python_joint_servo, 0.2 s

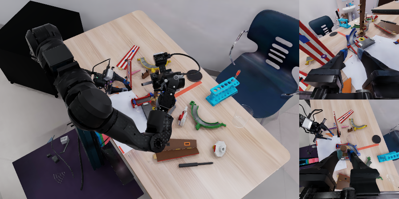R joints 42 32 -41 91 60 39 -64, 327 -18 245, 18 68 -71, 96 -26 -1, 13. L joints 1 -41 51 66 -20 0 -42, 257 114 95, 75 -63 -20, -67 -72 -19, 26. Camera -98 -572 1094, 33 47 -82, 83 -56 1
right.servo_j([0.730, 0.552, -0.708, 1.585, 1.045, 0.678, -1.125])
right.gripper.move(0.013)
left.servo_j([0.026, -0.723, 0.889, 1.155, -0.349, -0.007, -0.735])
left.gripper.move(0.026)

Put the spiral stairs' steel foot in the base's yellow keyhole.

right.servo_j([0.739, 0.569, -0.754, 1.561, 1.014, 0.694, -1.060])
right.gripper.move(0.000)
left.servo_j([0.009, -0.700, 0.892, 1.144, -0.340, -0.001, -0.726])
left.gripper.move(0.027)
